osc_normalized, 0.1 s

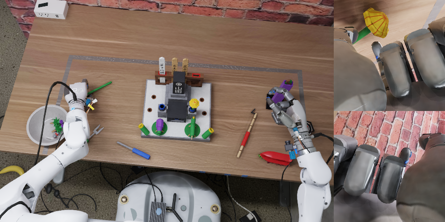R 505 -296 318, 37 90 24, -90 28 34, 20, tips -23 -148 238, -20 -174 237, -2 -142 143, 18 -144 136, 36 -150 126. L 595 377 28, 30 3 -95, 76 59 26, 26, tips -45 146 231, -45 180 232, -14 143 136, 7 145 130, 26 151 122. Camera -9 -10 1352, 38 4 -92, 10 -100 0

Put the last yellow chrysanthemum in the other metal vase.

[0.000, 0.000, 0.000, 0.000, 0.000, 0.000, 0.52, 0.000, 0.000, 0.000, 0.000, 0.000, 0.000, 0.000, 0.000, 0.000, 0.000, 0.000, 0.000, 0.000, 0.000, 0.000, 0.006, 0.002, -0.020, 0.000, 0.000, 0.000, 0.46, 0.000, 0.000, 0.000, 0.000, 0.000, 0.000, 0.000, 0.000, 0.000, 0.000, 0.000, 0.000, 0.000, 0.000, 0.000]
